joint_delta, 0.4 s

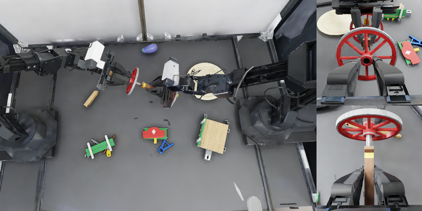R joints -16 6 42 -4 -20 3, 131 -11 126, 23 85 -48, 97 -26 0, 14. L joints 41 4 39 -92 50 125, 151 61 161, -24 -87 -42, -97 26 0, 19. Camera -162 -30 810, 31 -1 -95, -6 -100 -1

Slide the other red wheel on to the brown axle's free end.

R500500500500500500486 L482519491474489519481
